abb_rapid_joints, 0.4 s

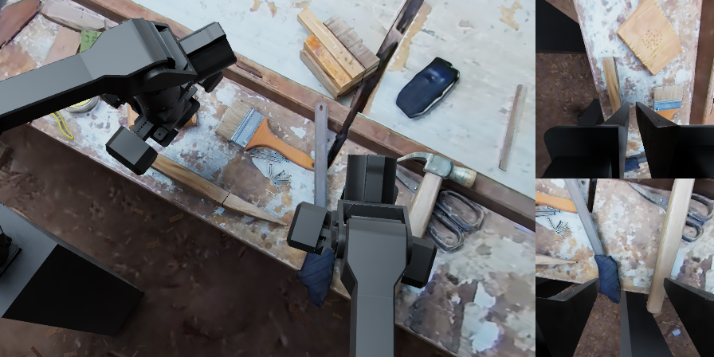R joints 28 96 79 -62 4 12, 308 -159 124, 20 2 -98, 26 -96 3, 75. L joints -26 105 91 -76 0 -114, 304 157 130, 1 0 -100, 100 -5 1, 8. Camera 105 -142 1040, 22 15 -96, 56 -83 0
T_ROB_R: MoveAbsJ [27.9,96.3,79.1,-62.4,4.0,12.2], vmax, fine, tool0;
T_ROB_R: g_MoveTo 75.2;
T_ROB_L: MoveAbsJ [-26.3,104.5,91.1,-76.3,0.2,-113.6], vmax, fine, tool0;
T_ROB_L: g_MoveTo 7.8;

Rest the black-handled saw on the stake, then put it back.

T_ROB_R: MoveAbsJ [33.1,110.9,81.5,-61.1,0.1,13.9], vmax, fine, tool0;
T_ROB_R: g_MoveTo 75.8;
T_ROB_L: MoveAbsJ [-23.8,104.0,91.2,-77.0,0.2,-108.5], vmax, fine, tool0;
T_ROB_L: g_MoveTo 11.1;
